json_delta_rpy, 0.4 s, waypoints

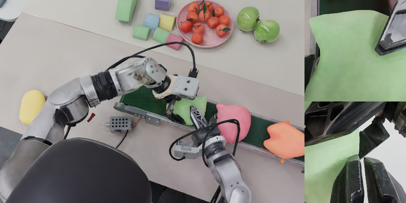R 303 -84 128, 74 63 -23, 18 14 97, 2. L 313 -69 101, -4 -71 -70, -100 3 2, 85. Camera 73 -52 733, 33 12 -94, 34 -94 0

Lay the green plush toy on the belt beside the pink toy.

{"right": {"position": {"x": 0.6, "y": 5.3, "z": -6.7}, "rotation": {"roll": -0.3, "pitch": 0.0, "yaw": 1.1}, "grip": 0.02}, "left": {"position": {"x": 1.1, "y": -0.8, "z": 2.0}, "rotation": {"roll": -0.1, "pitch": -0.3, "yaw": 0.0}, "grip": 0.79}}
